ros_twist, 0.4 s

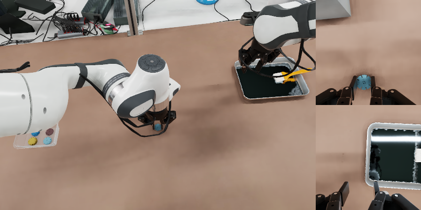R 561 -410 152, 0 3 -100, 2 -100 -3, 49. L 444 -51 19, 1 0 -100, -8 -100 0, 27. Camera 57 -42 799, 52 -2 -85, -11 -99 -4

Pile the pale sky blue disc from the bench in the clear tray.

right_twist: {linear: {x: 0.000, y: 0.000, z: 0.000}, angular: {x: 0.00, y: 0.00, z: 0.00}}
right_gripper: {position: 0.049}
left_twist: {linear: {x: 0.004, y: 0.178, z: 0.121}, angular: {x: -0.01, y: 0.00, z: 0.00}}
left_gripper: {position: 0.009}
